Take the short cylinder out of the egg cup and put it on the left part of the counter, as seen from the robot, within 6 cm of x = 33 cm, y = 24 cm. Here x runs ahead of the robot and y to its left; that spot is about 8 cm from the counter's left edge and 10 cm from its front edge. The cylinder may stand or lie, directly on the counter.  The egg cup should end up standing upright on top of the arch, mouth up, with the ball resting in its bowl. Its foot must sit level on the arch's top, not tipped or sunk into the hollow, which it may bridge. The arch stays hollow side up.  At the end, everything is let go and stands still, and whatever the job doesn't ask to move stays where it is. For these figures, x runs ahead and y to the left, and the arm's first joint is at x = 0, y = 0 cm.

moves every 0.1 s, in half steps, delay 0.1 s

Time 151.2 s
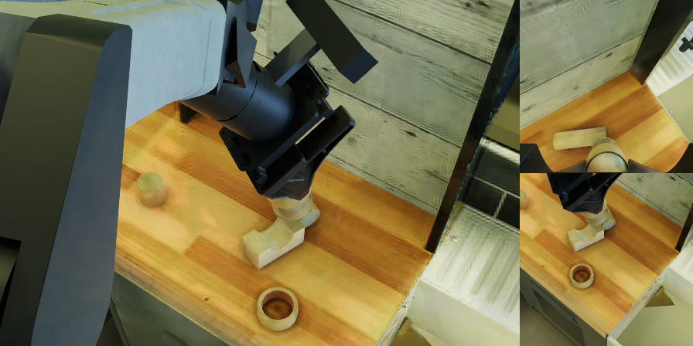C552 R504629355555580525541501409044

R478524478480494536490
R478520480485494527490
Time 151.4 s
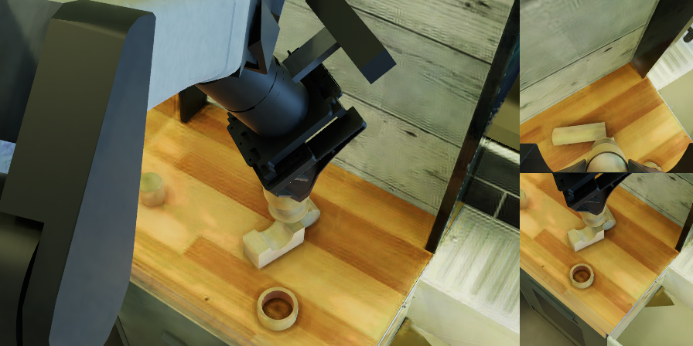C552 R504630354548585521540500408044

R482518484488494519490
R487516489493494513490
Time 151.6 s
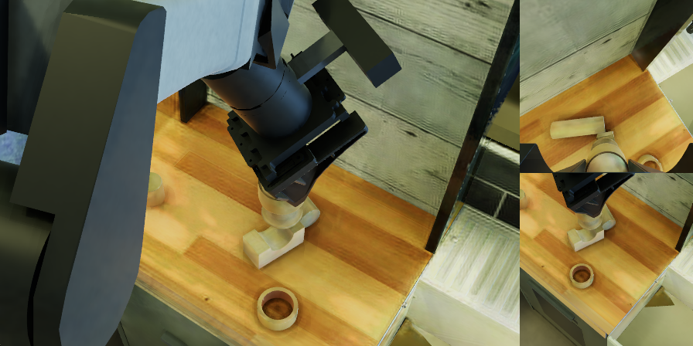C552 R503630353544588519541500409044

R493514491495496510490
R494512495495496508490
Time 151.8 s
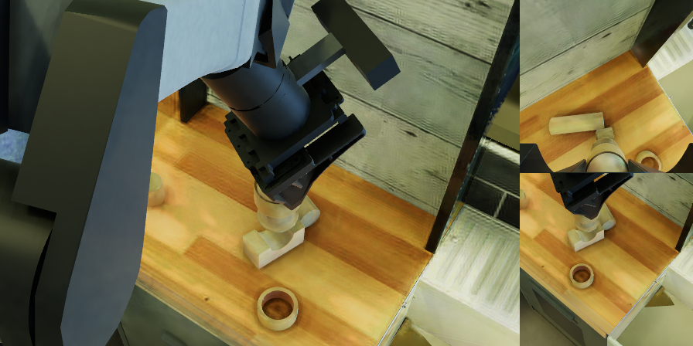C552 R502631353542589518541499409044

R496512496497496508490
R496510496497496506490
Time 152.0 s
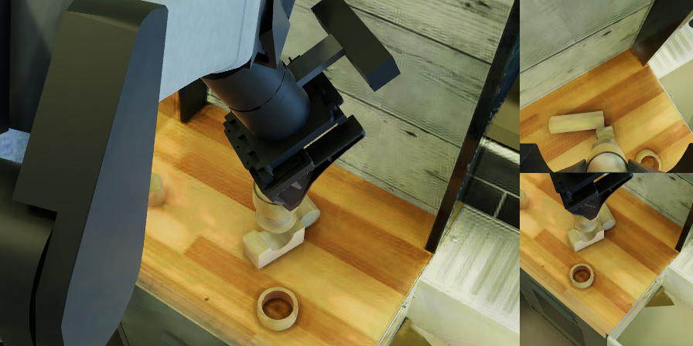C552 R502631352541589518541499409044

R498506496
R500504498
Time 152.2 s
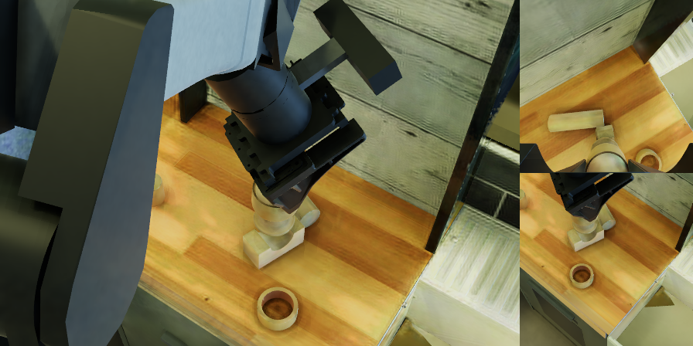C552 R502632352540590518542500409044

R498504498
R500504498
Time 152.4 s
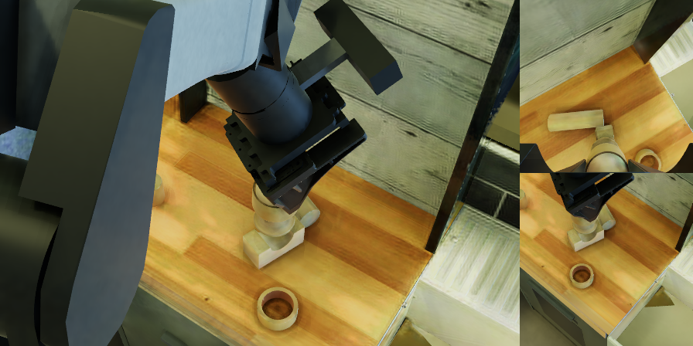C552 R502632352539590518542500409044

hold
hold
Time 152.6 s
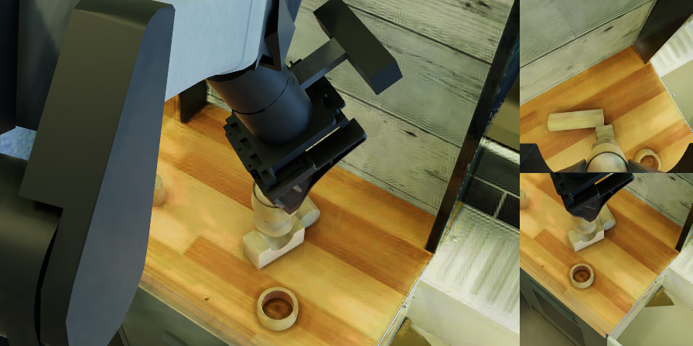C552 R502632352539590518543499410044

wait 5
R500510498
R500518496
R500522496
R502524502
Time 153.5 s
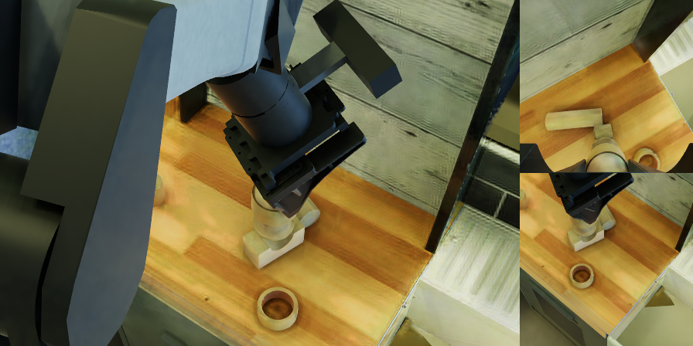C552 R501633351539591517543498410044

R503518508
R503512512
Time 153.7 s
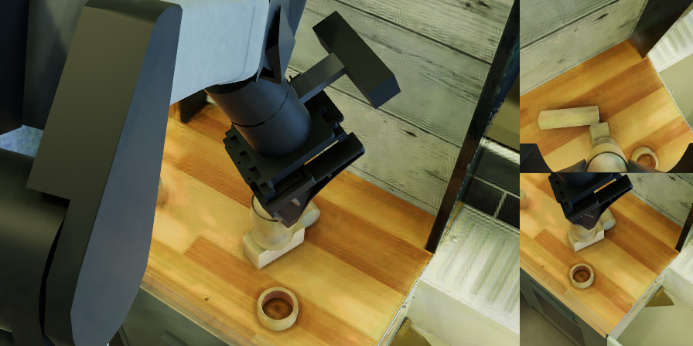C552 R501635350538591515542497409044

R503506512
R503502512
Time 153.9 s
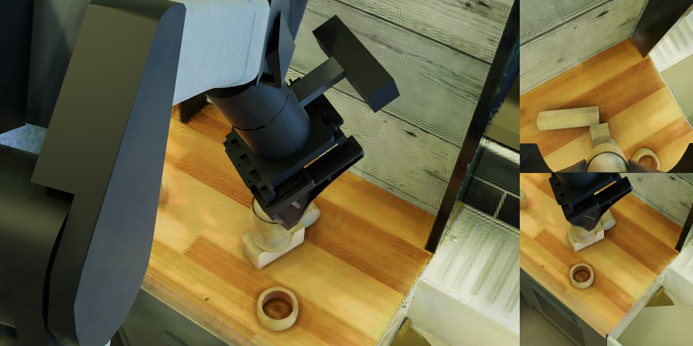C552 R501636350538591515542497409044

R503502510
R503502510
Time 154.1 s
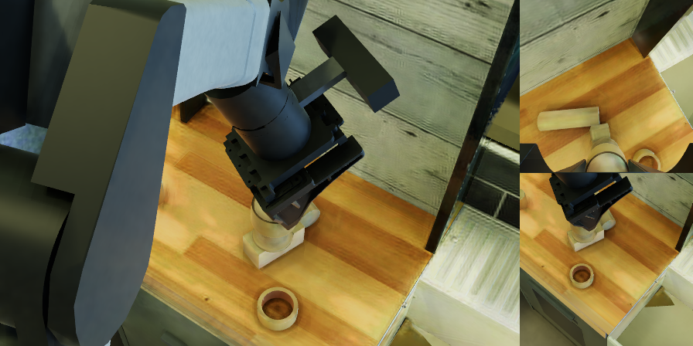C552 R501636350538591516542498409044

R501502508
R501502508
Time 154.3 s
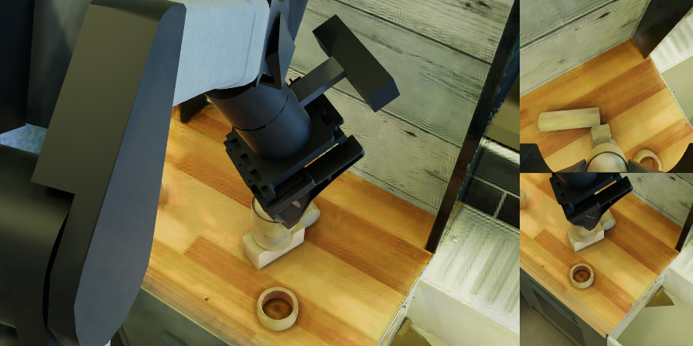C552 R501636351539591516543498410044

R501502508
R501502506
R501502506
R501500506
R501500506
R501500506
R501502506
R501500506
R501500506504502500527
R501500506504502500527
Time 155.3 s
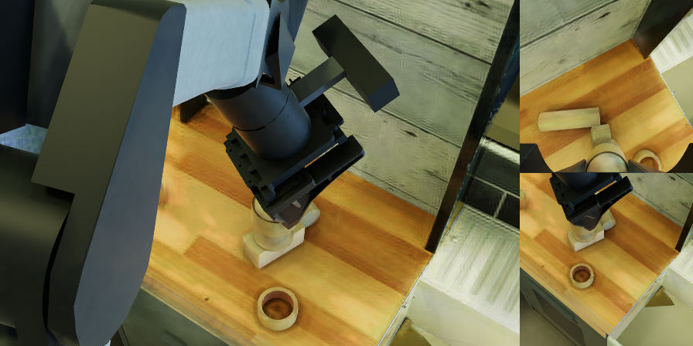C552 R502636351539591516543498410047

R501500506502502500521
hold
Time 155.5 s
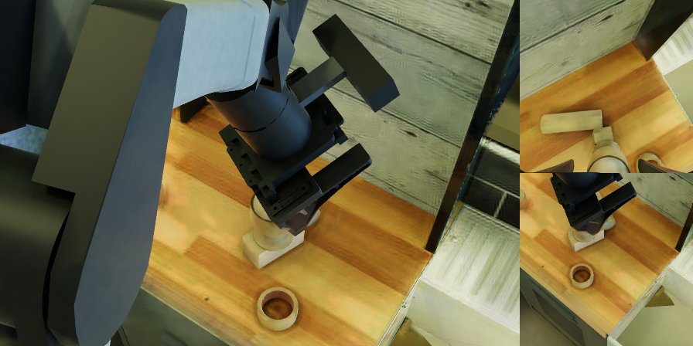C552 R502636352539590518543500410071

R498498496
R498498496
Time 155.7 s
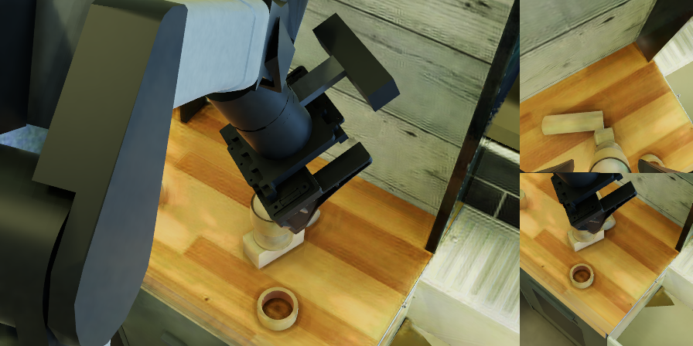C552 R502636352539590518543500410071

R500482498
R500466500
R500436500
R500414498
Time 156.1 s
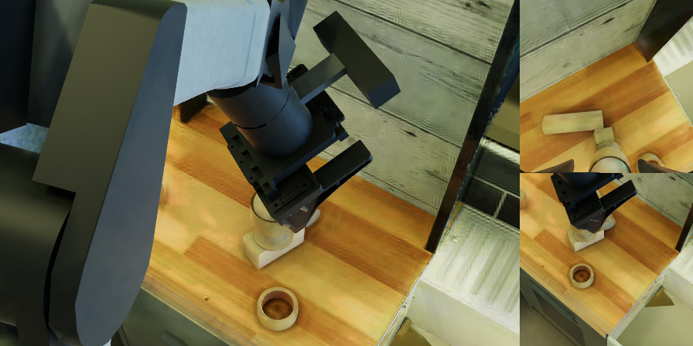C552 R502635352539590518543499410071

R486406476
R473404451
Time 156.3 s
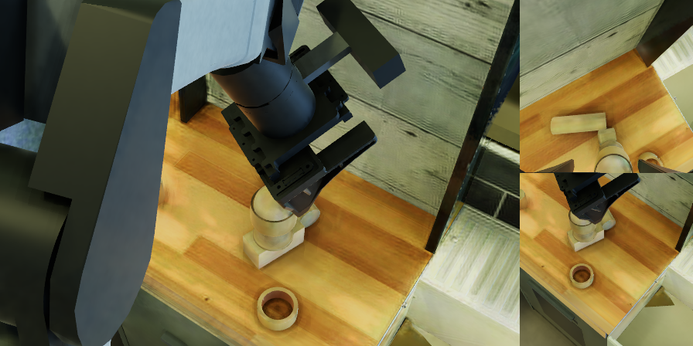C552 R503630354539590518543500410071

R466412440
R466418446
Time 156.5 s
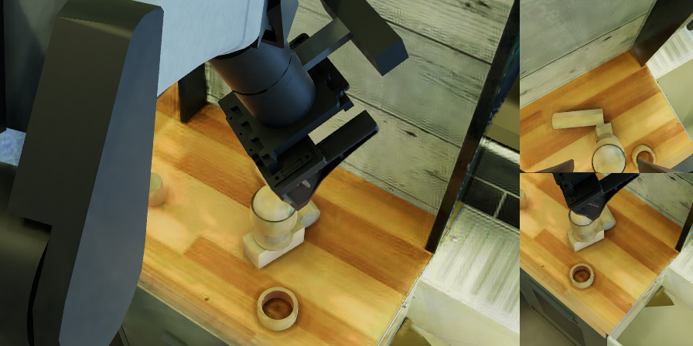C552 R502625351539590518542499409071

R474444463
R480462476
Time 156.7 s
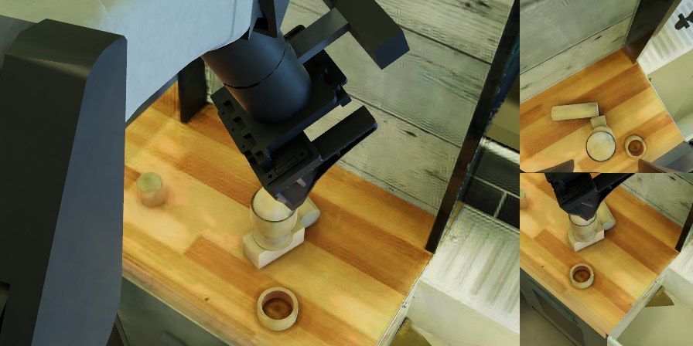C552 R500621348539591517542499409071

R485470486
R489470493
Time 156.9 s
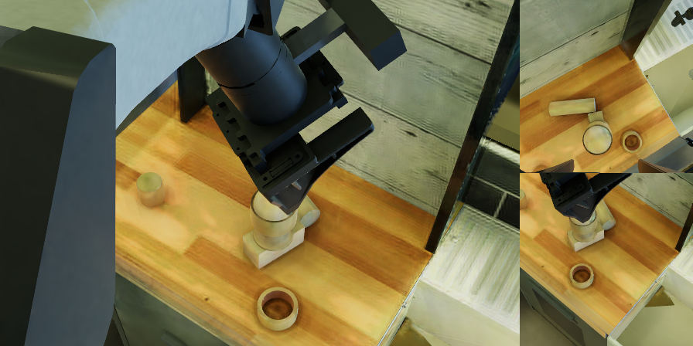C552 R499620346538591516542498409071

R488470495
R490470497
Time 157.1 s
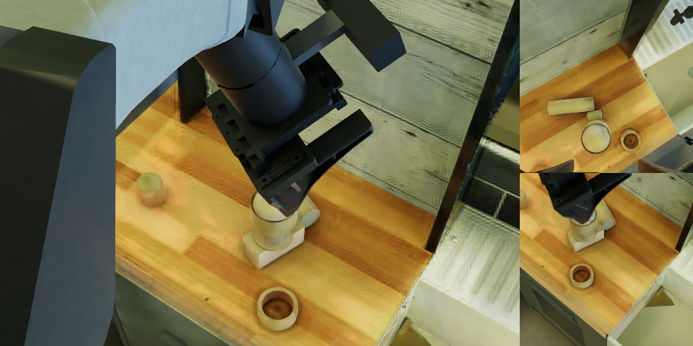C552 R499620346538591515542498409071

R492470497
R496476500
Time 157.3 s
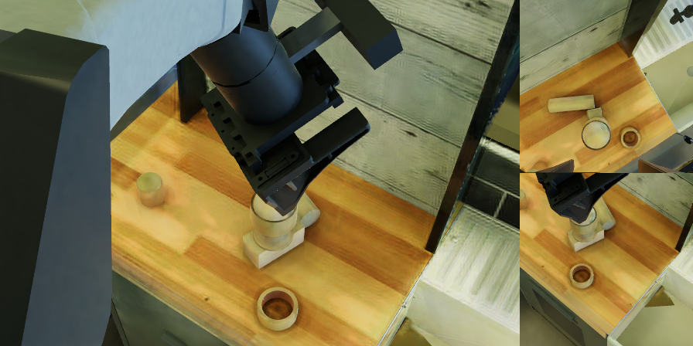C552 R498619346538591516542498409071

R500488498
hold
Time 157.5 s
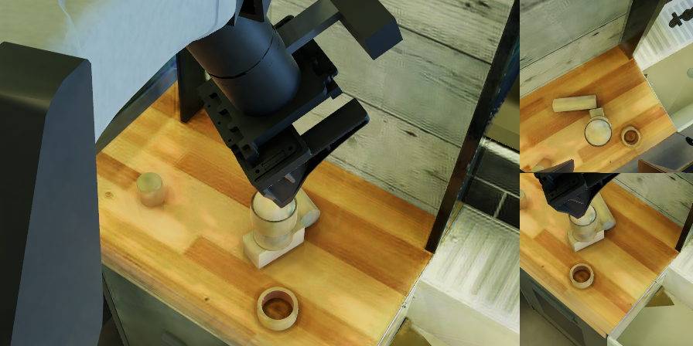C552 R498616346538591517542500409071

R500504498
R502504498
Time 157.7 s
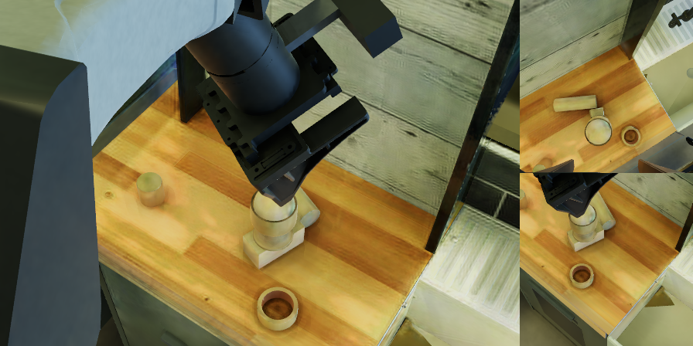C552 R498616346538591517542500409071

R502504500
R502504500
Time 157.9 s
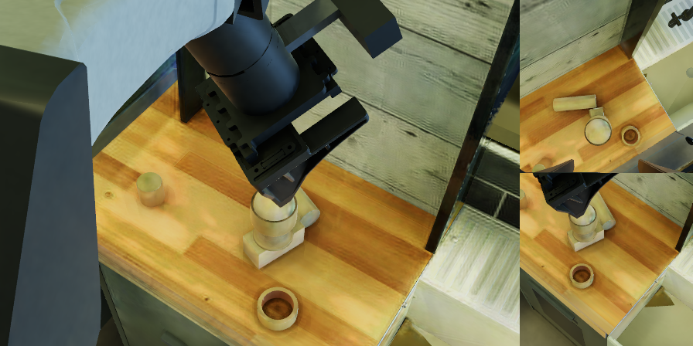C552 R498616345538591517542500409071

R502504500
R502504500
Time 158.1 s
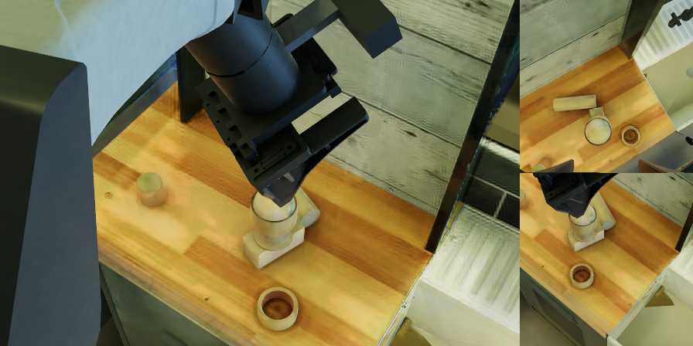C552 R498616345538591517542500409071

R502504500
R502504500
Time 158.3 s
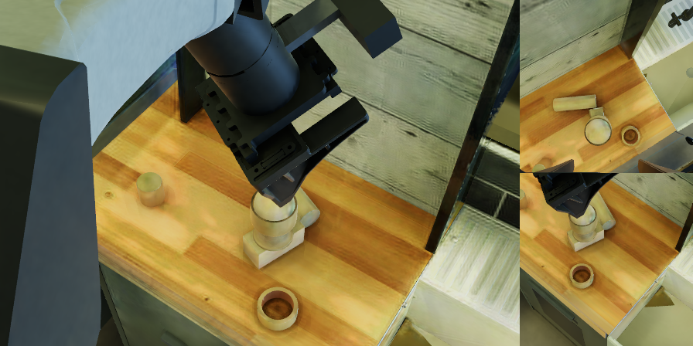C552 R498616345538591517542500409071

R502504500
R502504500
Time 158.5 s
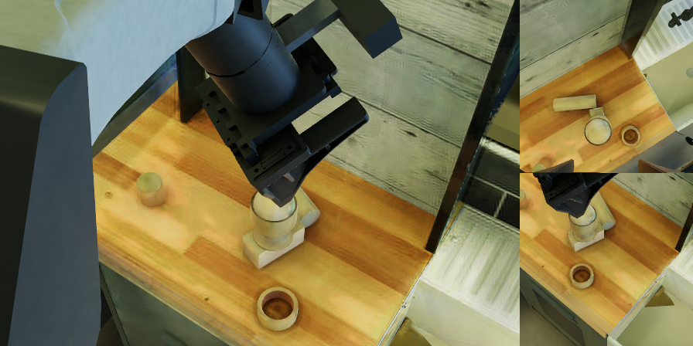C552 R498616345538591517542500409071

hold
hold
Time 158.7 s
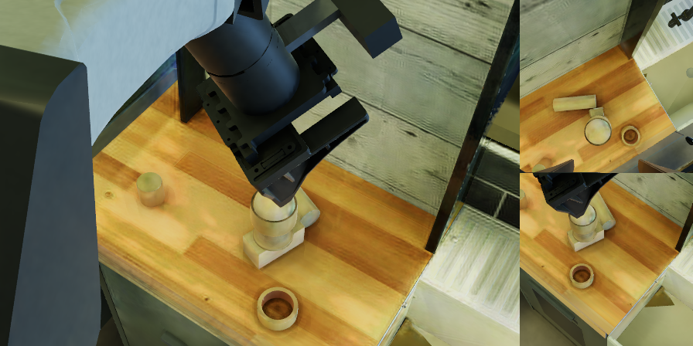C552 R498616345538591517542500409071

hold
hold
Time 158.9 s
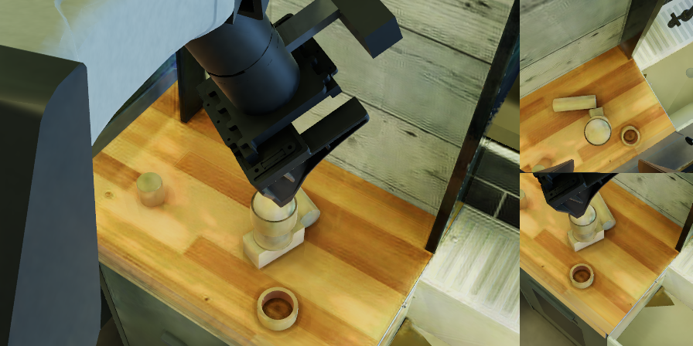C552 R498616345539591517542499409071

done
